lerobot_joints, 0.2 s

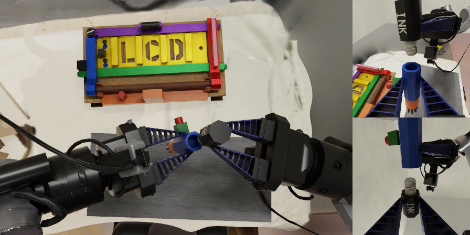R joints -8 -47 25 -96 -160 59 -20, 320 -72 276, 27 95 19, -96 24 17, 32. L joints -17 52 -37 -125 77 27 127, 310 -28 201, 29 -90 -31, -95 -31 -1, 32. Camera 304 1 749, 10 -3 -100, 0 -100 3
{"right_j1.pos": -7.6, "right_j2.pos": -46.6, "right_j3.pos": 24.6, "right_j4.pos": -95.8, "right_j5.pos": -160.4, "right_j6.pos": 58.6, "right_j7.pos": -19.8, "right_grip.pos": 31, "left_j1.pos": -16.9, "left_j2.pos": 51.8, "left_j3.pos": -37.3, "left_j4.pos": -125.1, "left_j5.pos": 76.8, "left_j6.pos": 27.2, "left_j7.pos": 126.7, "left_grip.pos": 31}

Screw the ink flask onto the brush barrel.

{"right_j1.pos": -7.9, "right_j2.pos": -44.2, "right_j3.pos": 25.1, "right_j4.pos": -92.8, "right_j5.pos": -160.4, "right_j6.pos": 61.0, "right_j7.pos": -21.9, "right_grip.pos": 0, "left_j1.pos": -16.9, "left_j2.pos": 51.8, "left_j3.pos": -37.3, "left_j4.pos": -125.1, "left_j5.pos": 76.8, "left_j6.pos": 27.2, "left_j7.pos": 126.7, "left_grip.pos": 0}
